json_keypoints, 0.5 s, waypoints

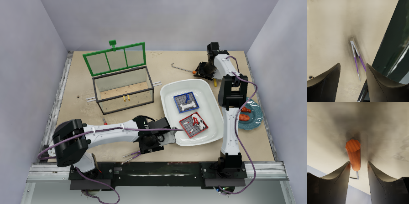R 558 -247 15, 23 11 -97, -92 35 -18, 31. L 103 54 61, 3 -17 -98, -98 -17 0, 44. Camera -150 22 976, 47 0 -88, -1 -100 0
{"right": {"points": [530.7, -259.7, 130.9, 581.5, -255.8, 19.3, 535.1, -238.0, 10.3]}, "left": {"points": [98.6, 74.4, 179.3, 71.0, 48.4, 60.9, 134.5, 59.6, 61.2]}}

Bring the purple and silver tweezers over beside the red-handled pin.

{"right": {"points": [530.2, -260.4, 129.2, 580.3, -256.9, 17.2, 532.8, -238.5, 8.5]}, "left": {"points": [92.7, 74.4, 138.6, 65.5, 47.2, 20.5, 128.5, 58.9, 20.7]}}
